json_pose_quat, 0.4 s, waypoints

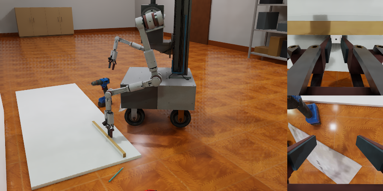R 503 -466 319, 21 16 -97, 59 -81 -1, 78. L 341 423 42, 0 -1 -100, 59 -81 0, 19. Base. Camera -35 2055 960, 7 -94 -34, -100 -8 0
{"right": {"position": [0.503, -0.466, 0.319], "rotation": [0.043, -0.943, -0.306, -0.123], "gripper": 0.078}, "left": {"position": [0.341, 0.423, 0.042], "rotation": [0.004, 0.950, 0.311, -0.003], "gripper": 0.019}, "base": [0.000, 0.000, 0.000]}

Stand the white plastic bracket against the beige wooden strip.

{"left": {"position": [0.345, 0.427, 0.042], "rotation": [0.003, 0.950, 0.312, -0.004], "gripper": 0.039}}
